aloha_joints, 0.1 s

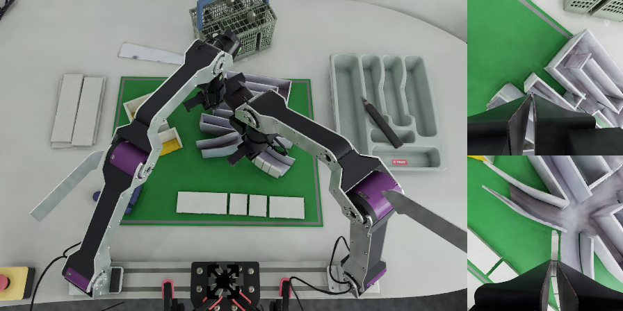R joints 36 115 82 -55 0 -3, 303 -72 72, 1 1 -100, 65 -76 0, 7. L joints -31 145 132 -70 0 -59, 441 28 73, 11 -7 -99, 47 -88 11, 0. Camera 0 -6 861, 35 -2 -94, -1 -100 1
[-0.539, 2.534, 2.308, -1.215, 0.000, -1.026, 0.00, 0.629, 2.012, 1.431, -0.960, -0.006, -0.060, 0.08]

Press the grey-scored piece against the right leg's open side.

[-0.538, 2.517, 2.247, -1.169, 0.000, -1.024, 0.00, 0.623, 2.022, 1.419, -0.946, -0.006, -0.071, 0.00]
